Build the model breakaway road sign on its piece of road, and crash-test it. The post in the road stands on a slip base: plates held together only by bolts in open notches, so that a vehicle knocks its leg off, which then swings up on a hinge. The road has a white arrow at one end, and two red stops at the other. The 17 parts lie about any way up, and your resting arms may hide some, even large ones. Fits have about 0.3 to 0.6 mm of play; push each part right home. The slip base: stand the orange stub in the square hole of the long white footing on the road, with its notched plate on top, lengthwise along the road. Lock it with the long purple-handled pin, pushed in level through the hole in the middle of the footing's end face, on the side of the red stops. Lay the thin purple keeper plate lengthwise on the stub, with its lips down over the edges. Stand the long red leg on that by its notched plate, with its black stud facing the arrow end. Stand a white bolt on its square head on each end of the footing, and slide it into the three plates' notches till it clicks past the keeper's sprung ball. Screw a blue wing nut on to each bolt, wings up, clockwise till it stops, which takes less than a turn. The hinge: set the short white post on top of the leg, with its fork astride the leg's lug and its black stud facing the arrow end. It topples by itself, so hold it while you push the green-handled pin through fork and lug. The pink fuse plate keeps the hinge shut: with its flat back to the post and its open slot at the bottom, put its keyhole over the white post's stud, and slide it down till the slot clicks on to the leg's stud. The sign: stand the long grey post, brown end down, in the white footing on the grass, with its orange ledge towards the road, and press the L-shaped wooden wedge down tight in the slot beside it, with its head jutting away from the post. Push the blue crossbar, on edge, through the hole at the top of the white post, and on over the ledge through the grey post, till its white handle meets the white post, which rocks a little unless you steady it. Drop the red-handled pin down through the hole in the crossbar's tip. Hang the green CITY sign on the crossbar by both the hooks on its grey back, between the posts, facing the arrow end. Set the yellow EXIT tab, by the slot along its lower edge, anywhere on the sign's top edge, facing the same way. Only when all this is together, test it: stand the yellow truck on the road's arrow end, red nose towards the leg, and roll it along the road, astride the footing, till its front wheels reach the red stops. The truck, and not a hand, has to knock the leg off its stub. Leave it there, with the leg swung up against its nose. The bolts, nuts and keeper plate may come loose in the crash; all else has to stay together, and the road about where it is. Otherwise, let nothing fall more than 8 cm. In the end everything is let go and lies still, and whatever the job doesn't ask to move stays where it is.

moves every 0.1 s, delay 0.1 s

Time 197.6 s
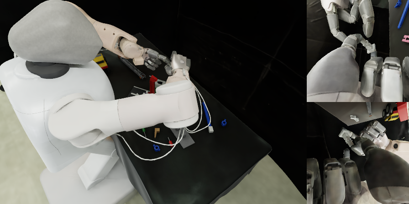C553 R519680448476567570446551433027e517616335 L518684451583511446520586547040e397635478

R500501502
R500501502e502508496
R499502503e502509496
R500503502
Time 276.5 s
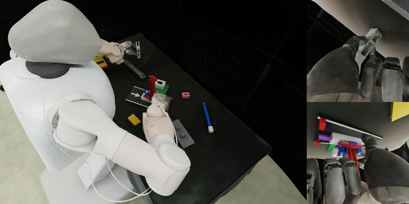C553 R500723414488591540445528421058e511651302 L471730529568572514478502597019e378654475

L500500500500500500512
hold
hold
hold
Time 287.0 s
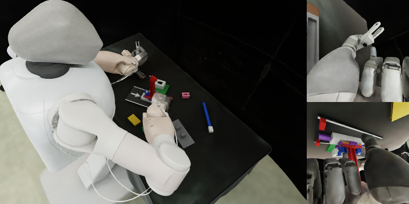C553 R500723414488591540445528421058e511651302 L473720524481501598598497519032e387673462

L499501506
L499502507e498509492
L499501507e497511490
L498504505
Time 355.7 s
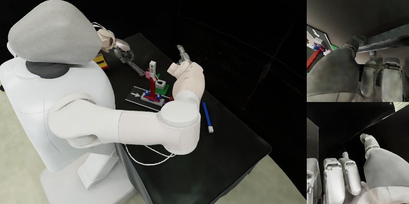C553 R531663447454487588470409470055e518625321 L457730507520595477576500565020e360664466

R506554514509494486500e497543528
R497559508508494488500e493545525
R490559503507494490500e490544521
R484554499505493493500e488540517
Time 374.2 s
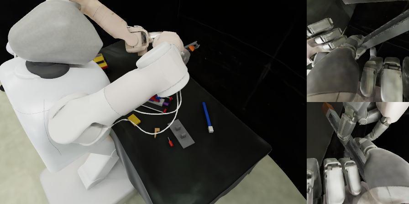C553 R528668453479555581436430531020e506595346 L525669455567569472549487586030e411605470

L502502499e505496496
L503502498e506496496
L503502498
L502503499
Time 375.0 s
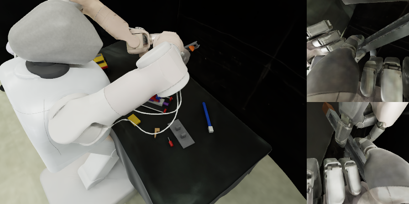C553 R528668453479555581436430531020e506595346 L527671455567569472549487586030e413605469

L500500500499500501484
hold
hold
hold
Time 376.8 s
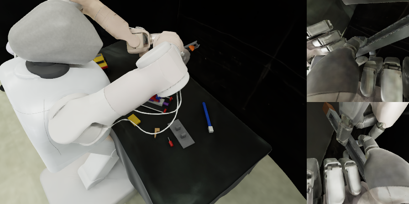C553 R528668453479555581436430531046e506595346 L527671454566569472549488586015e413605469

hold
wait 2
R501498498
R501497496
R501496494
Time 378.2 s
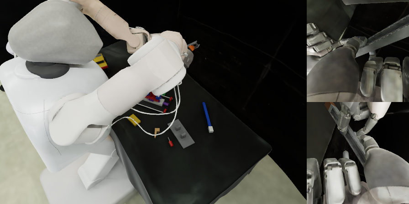C553 R530663445479555581436429531047e503587340 L527671454566569472549488586015e413605469

hold
hold
L497499520495490502490e495500502
L490498553484474506490e486501507
L486497557482472506490e484501508
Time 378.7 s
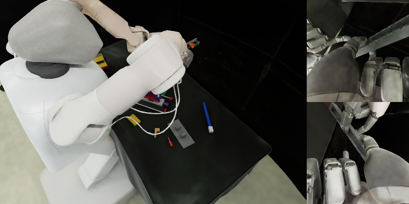C553 R530663446479555581436430531047e502587341 L525671461567569475538496592015e412605469

L492499526492487503490e492501504
L499499504
hold
hold
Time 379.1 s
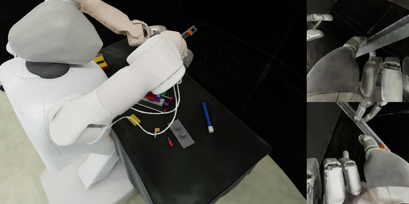C553 R530663446479555581436430531047e502587341 L523670472569570479521508597015e408606472

hold
L500501497498502499490e497505503
L499502489495507495490e489516509
L496501483491512490490e478528516
L491495483489514486490e468537518
L483488489490514483490e459540516
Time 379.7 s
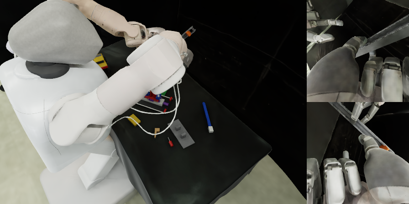C553 R530663446479555581436430531047e502587341 L522670466572559463535514592015e402614476

L475481498493513481490e453539512
L468478507496510481490e451533507
L465480511498508483490e454525502
L469485511500506487490e463516499
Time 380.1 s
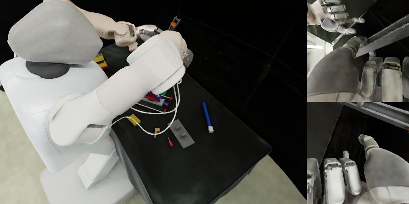C553 R530663446479555581436430531047e502587341 L511661465577534445556509583015e384628480

L480491508501503493490e478508498
L492498503e492503499
hold
hold
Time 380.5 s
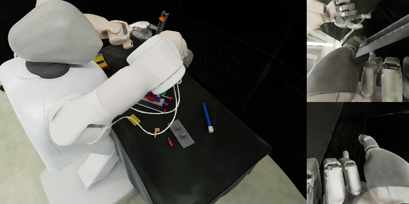C553 R530663446479555581436430531047e502587341 L504658468577527442559503580015e375632480

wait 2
L502501499e502503500
L506508497500500497490e507510500
L511517494499499495490e513520499
L515525490497498493490e517531496
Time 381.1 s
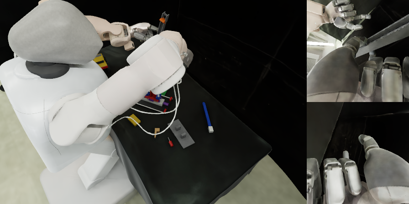C553 R530663446479555581436430531047e502587341 L506660467578525443559501581015e377636479

L515532488496496492490e518540492
L512538488495495492490e516546487
L508542489494493492490e512549482
L503544490494491493490e507549477
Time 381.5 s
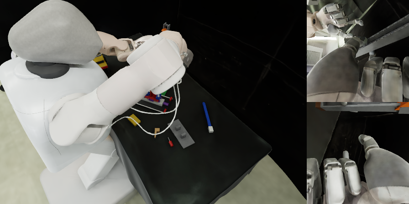C553 R530663446479555581436430531047e502587341 L512674463584511447553498585015e383652475

L498543491495490495504e502545475
L494540494495490496500e499538475
L493532496496492497500e498529479
L494520497498495499500e497517487
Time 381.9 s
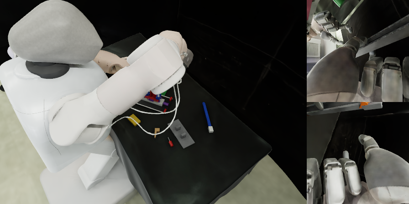C553 R530663446479555581436430531047e502587341 L510691460591501459541501591015e384669466

L498508498e499506495
hold
hold
hold
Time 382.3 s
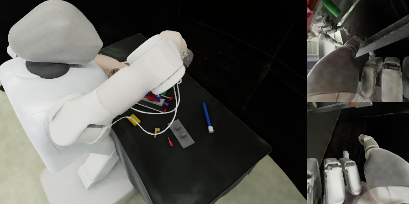C553 R530663446479555581436430531047e502587341 L509694459593500462538502593015e384673463

hold
R504504501500499498500e501502502
R512513503501496494500e505510506
R521526506501493490500e510519510
R526539508501490486500e514529515
R524551507501486483500e515537517
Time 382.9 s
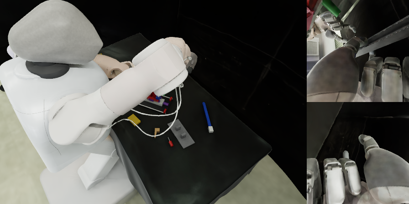C553 R537670448479556580426438524047e505593344 L510694459593500462538502593014e384673463

R518561504501482482500e514543517
R508568500500479483500e512547516
R494573494499476485500e509549514
R484573489499475488500e506549511
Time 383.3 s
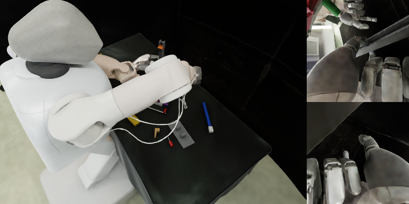C553 R543697449472561574408460498047e511611351 L510694459593500462538502593014e384673463

R476570484498475491500e503546508
R473560482497478494500e500538505
R475545484498483497500e499529503
R484526490499490498500e499517502
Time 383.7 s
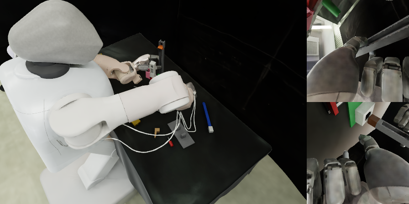C553 R533724442457567560410471467047e512628354 L510694459593500462538502593014e384673463

R494509496500497499500e499506501
hold
hold
hold
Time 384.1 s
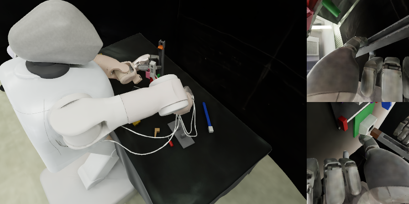C553 R530728441454568557412473462047e512632354 L510694459593500462538502593014e384673463

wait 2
L500501500
L499502500500498500500
hold
L500502500e496509492
L500502500500499500500e496510491
L500503500499498501500
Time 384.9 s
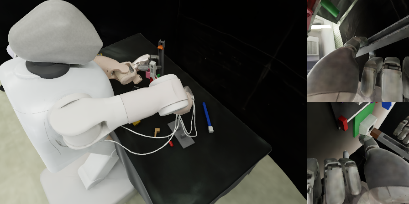C553 R530728441454568557412473462047e512632354 L509695460593500464536501593013e383675461

hold
L500501500500499500500
L500502499500498500500e498507493
L500502499e497508492
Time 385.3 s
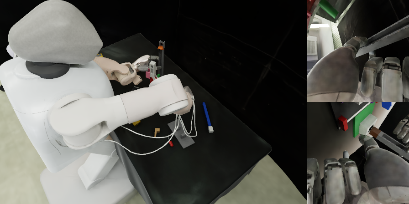C553 R530728441454568557412473462047e512632354 L509695460594500467533502594013e383676460

L499502499
L499502500500499500500
L500502500500498500500
hold
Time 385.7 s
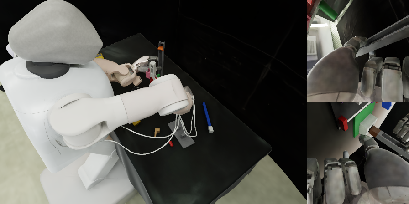C553 R530728441454568557412473462047e512632354 L509696460595500468532503595013e382678458

L500502500500499501500e497507492
Le497507492
hold
L500501499
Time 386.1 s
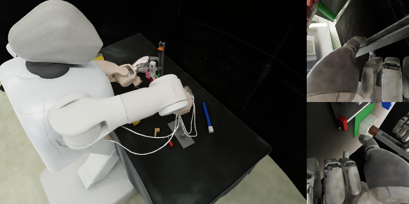C553 R530728441454568557412473462047e512632354 L509697460595501470530503595013e382680456

L500502499
L500503501
L500504500
L500504500e498508491
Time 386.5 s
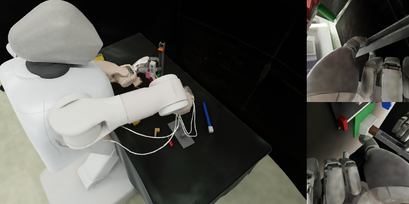C553 R530728441454568557412473462047e512632354 L509697459595501469531503595013e382680455

L500504501e498509489
L500503501
hold
hold
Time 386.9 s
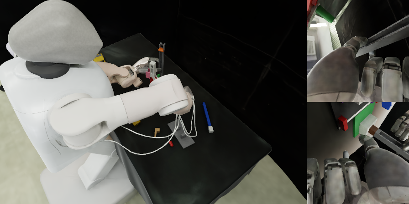C553 R530728441454568557412473462047e512632354 L509698460595501469531503595013e381683453

hold
L499502499500499499500
L499503499
L500504499
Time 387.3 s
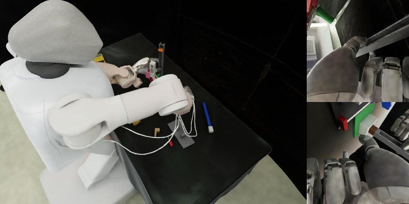C553 R530728441454568557412473462047e512632354 L509699459595500470530503595013e381683452

L500504500
L500504500
L500502500e499506491
L500502499e499507490
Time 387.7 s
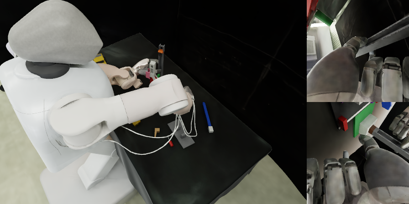C553 R530728441454568557412473462047e512632354 L509700459595500470530502595013e382684451

L500504499
L500504500
L500503500
L500503499
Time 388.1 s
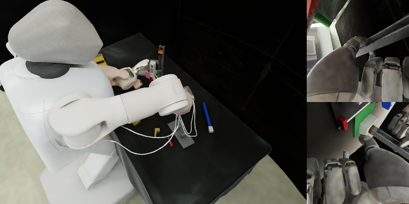C553 R530728441454568557412473462047e512632354 L509702459595500470530502595013e382686449

L500504499
L500504500
L500503500
L500502500e500505492
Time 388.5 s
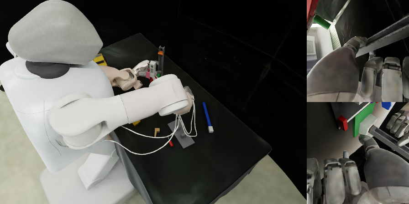C553 R530728441454568557412473462047e512632354 L509703459596500470530502595013e382686448

L500502500e499505492
L500502499
L500502499
hold
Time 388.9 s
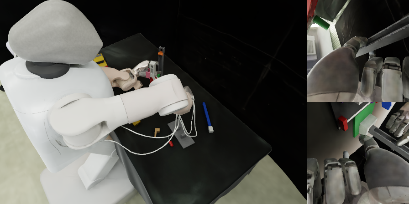C553 R530728441454568557412473462047e512632354 L509704459596500470530502595013e382687446

hold
hold
hold
L500501500500500500531
L500501500500500500531
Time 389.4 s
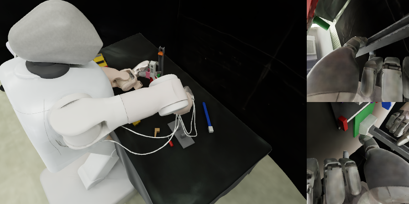C553 R530728441454568557412473462047e512632354 L509704459595500470530502595018e382687446

L500500501499500500518
hold
hold
hold
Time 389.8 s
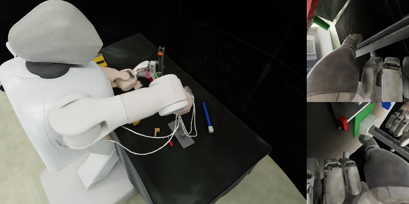C553 R530728441454568557412473462047e512632354 L509704459595500470530503595039e382687446

hold
L498500500
L496500501
L495500502
L495500502
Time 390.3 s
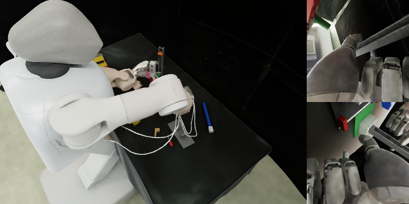C553 R530728441454568557412473462047e512632354 L508704460595500470530503595039e381687446

L495500501
L496500501
L496500501
L498499501
